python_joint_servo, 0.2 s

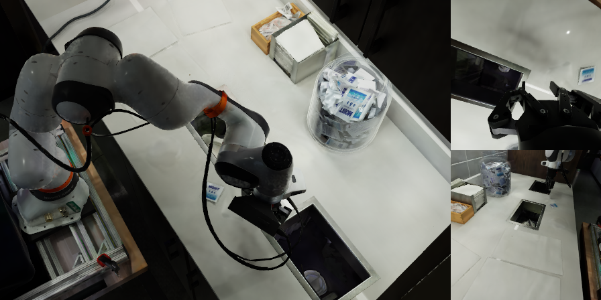R joints -22 22 -18 -118 11 137 -73, 452 -373 45, -2 2 -100, -44 90 2, 66. Camera 68 -825 1484, 24 41 -88, 86 -50 0
arm.servo_j([-0.379, 0.376, -0.321, -2.053, 0.189, 2.386, -1.280])
arm.gripper.move(0.066)

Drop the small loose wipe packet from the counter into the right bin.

arm.servo_j([-0.329, 0.213, -0.323, -2.300, 0.132, 2.517, -1.291])
arm.gripper.move(0.067)
